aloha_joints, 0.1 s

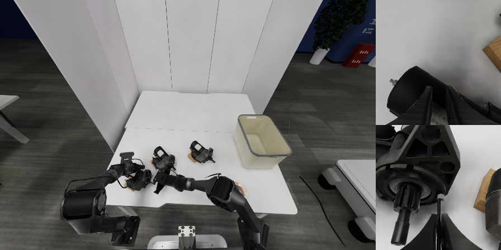R joints 64 129 -78 -1 -10 -9, 261 207 59, 34 71 -61, 93 -35 12, 3. L joints 7 83 -31 -5 13 3, 300 350 95, 49 8 -87, 15 -99 0, 13. Camera -99 9 913, 69 3 -72, 5 -100 2
[0.119, 1.447, -0.543, -0.086, 0.224, 0.060, 0.13, 1.116, 2.258, -1.359, -0.016, -0.166, -0.157, 0.03]

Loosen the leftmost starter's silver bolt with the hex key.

[0.119, 1.453, -0.533, -0.088, 0.245, 0.061, 0.12, 1.125, 2.255, -1.362, 0.179, -0.193, -0.620, 0.00]
